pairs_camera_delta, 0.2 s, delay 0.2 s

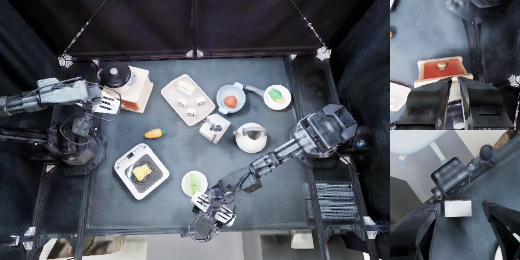R 34 320 875, -28 70 66, -85 -50 17, 56. L -318 -90 859, -14 7 99, -95 -30 -12, 6. Camera 974, 0 -34 -94

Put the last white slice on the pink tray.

R: position x=+4 y=+5 z=+15 rotation rx=+0.9 ry=+1.2 rz=-0.5 grip=-4 | L: position x=+0 y=+0 z=+0 rotation rx=+0.0 ry=-0.1 rz=+0.0 grip=+1
